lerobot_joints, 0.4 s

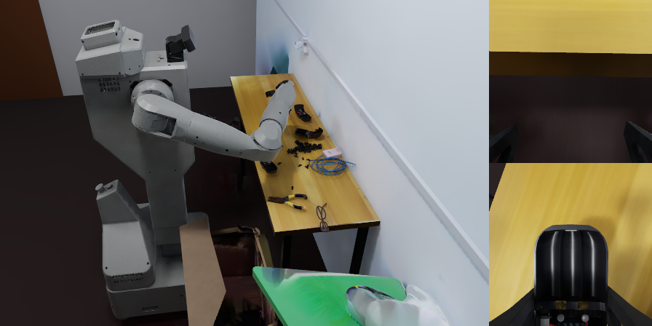R joints -70 -11 78 81 -9 -44 71, 541 226 81, -14 40 -91, 94 33 0, 54. L joints -38 4 4 -136 6 47 -1, 366 252 -55, 78 1 -62, 2 -100 0, 89. Camera 133 -1592 1090, 12 82 -56, 99 -14 0
{"right_j1.pos": -69.9, "right_j2.pos": -11.0, "right_j3.pos": 78.0, "right_j4.pos": 81.0, "right_j5.pos": -9.3, "right_j6.pos": -44.4, "right_j7.pos": 70.5, "right_grip.pos": 61, "left_j1.pos": -38.1, "left_j2.pos": 4.1, "left_j3.pos": 4.3, "left_j4.pos": -135.9, "left_j5.pos": 6.5, "left_j6.pos": 46.7, "left_j7.pos": -1.1, "left_grip.pos": 99}

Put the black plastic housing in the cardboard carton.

{"right_j1.pos": -70.4, "right_j2.pos": -14.0, "right_j3.pos": 77.9, "right_j4.pos": 85.1, "right_j5.pos": -9.3, "right_j6.pos": -45.5, "right_j7.pos": 71.5, "right_grip.pos": 15, "left_j1.pos": -38.1, "left_j2.pos": 4.1, "left_j3.pos": 4.3, "left_j4.pos": -135.9, "left_j5.pos": 6.5, "left_j6.pos": 46.7, "left_j7.pos": -1.1, "left_grip.pos": 99}
